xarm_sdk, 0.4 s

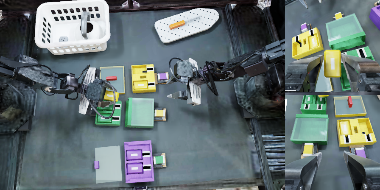R 9 -119 88, 5 72 -69, 100 -7 0, 41. L -2 80 78, -1 -74 -68, -93 26 -27, 33. Camera -279 -7 831, 34 -2 -94, -6 -100 0
right.set_servo_cartesian([9.3, -118.8, 88.3, 179.7, -46.2, 86.1])
right.set_gripper_position(567)
left.set_servo_cartesian([-2.3, 80.5, 78.1, -158.4, -43.3, -120.8])
left.set_gripper_position(454)

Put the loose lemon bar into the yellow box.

right.set_servo_cartesian([-60.8, -102.5, 57.8, 181.4, -54.9, 83.4])
right.set_gripper_position(577)
left.set_servo_cartesian([80.9, 6.7, 82.8, -166.3, -56.9, -102.8])
left.set_gripper_position(0)
